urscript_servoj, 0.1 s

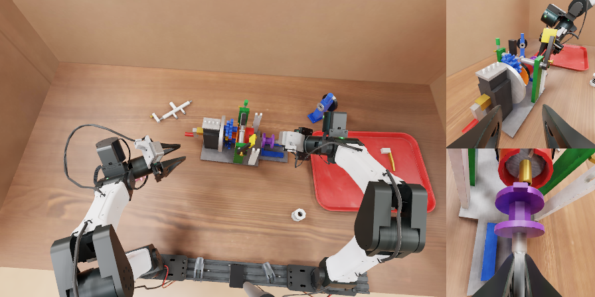R joints 1 108 66 -21 -42 -86, 413 -130 89, 33 68 -66, 91 -4 41, 10. L joints 20 81 34 3 78 43, 310 195 181, 50 -86 -13, -87 -50 2, 41. Camera 36 57 868, 40 1 -92, 7 -100 2
servoj([0.0223, 1.8847, 1.1549, -0.3688, -0.7347, -1.4966]) # right
rq_move(227) # right
servoj([0.3552, 1.4109, 0.5956, 0.0496, 1.3574, 0.7427]) # left
rq_move(146) # left

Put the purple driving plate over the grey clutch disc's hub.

servoj([0.0197, 1.8914, 1.1646, -0.3570, -0.7582, -1.4944]) # right
rq_move(255) # right
rq_move(145) # left
